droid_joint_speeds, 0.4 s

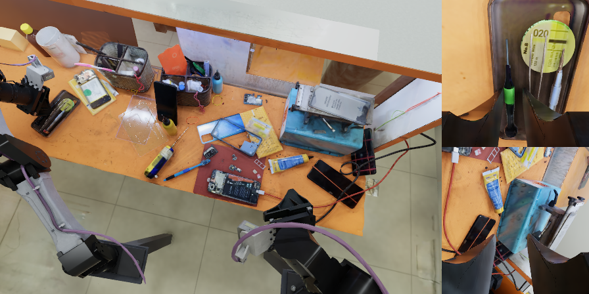R joints 56 56 49 -43 21 -63, 219 -152 200, 64 30 -70, 67 23 71, 36. L joints 41 162 160 -79 20 63, 426 648 19, 34 -15 -93, -39 -92 1, 22. Camera 154 1 774, 28 4 -96, 15 -99 0

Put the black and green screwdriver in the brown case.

[0.00, 0.00, 0.00, 0.00, 0.00, 0.00, 0.59, 0.00, 0.03, 0.08, -0.04, 0.00, 0.00, 0.77]
